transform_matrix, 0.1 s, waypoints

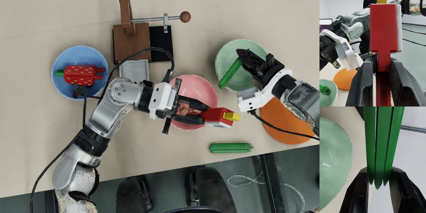R 364 -178 130, 77 49 -42, 30 30 91, 22. L 234 -75 186, -39 -92 9, -92 39 0, 15. Camera 146 27 816, 19 -2 -98, -12 -99 0
right matrix: -0.566 0.303 0.767 0.364 0.821 0.296 0.489 -0.178 -0.079 0.906 -0.416 0.130; gripper: 0.022
left matrix: 0.033 -0.920 -0.391 0.234 0.088 0.393 -0.915 -0.075 0.996 -0.004 0.094 0.186; gripper: 0.015

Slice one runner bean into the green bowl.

right matrix: -0.486 0.694 0.531 0.372 0.857 0.499 0.131 -0.208 -0.174 0.519 -0.837 0.098; gripper: 0.018
left matrix: 0.041 -0.920 -0.390 0.235 0.095 0.392 -0.915 -0.076 0.995 0.001 0.103 0.185; gripper: 0.000
